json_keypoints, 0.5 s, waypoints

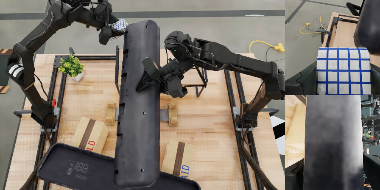R -3 13 369, -41 79 -44, 0 49 87, 53. L 305 105 316, 8 -85 -53, -98 -15 10, 54. Camera -305 13 1015, 41 0 -91, 0 -100 0
{"right": {"points": [46.6, -82.3, 422.7, -3.0, -4.8, 337.5, -3.2, 30.7, 401.2]}, "left": {"points": [295.0, 206.2, 379.3, 268.4, 98.9, 319.7, 341.1, 110.3, 312.6]}}

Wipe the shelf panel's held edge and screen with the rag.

{"right": {"points": [46.6, -82.4, 422.7, -3.0, -1.6, 343.2, -3.1, 27.6, 395.6]}, "left": {"points": [295.1, 204.6, 377.9, 274.9, 100.5, 314.2, 334.4, 109.1, 309.7]}}
